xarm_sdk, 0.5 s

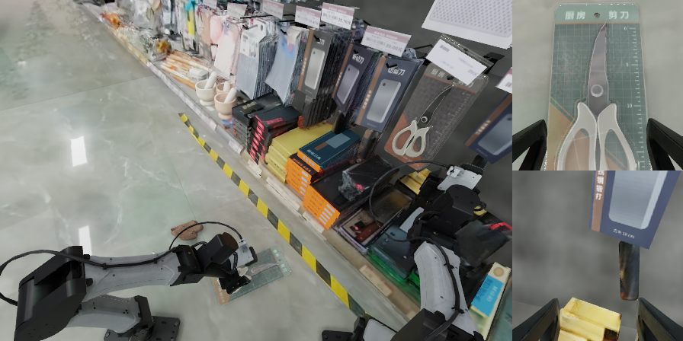R 348 -524 370, 80 -60 6, -60 -79 9, 60. L 172 40 63, 28 -54 -80, -88 -47 1, 79. Camera -114 -3 821, 70 3 -72, 7 -100 3
right.set_servo_cartesian([347.7, -523.7, 369.8, 55.3, -83.5, 87.8])
right.set_gripper_position(523)
left.set_servo_cartesian([172.3, 40.4, 63.5, 179.4, -37.0, -61.7])
left.set_gripper_position(681)

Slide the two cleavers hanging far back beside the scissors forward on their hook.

right.set_servo_cartesian([383.0, -587.7, 362.4, 46.9, -79.0, 86.4])
right.set_gripper_position(517)
left.set_servo_cartesian([179.8, 23.4, 42.9, 179.1, -38.8, -62.2])
left.set_gripper_position(677)
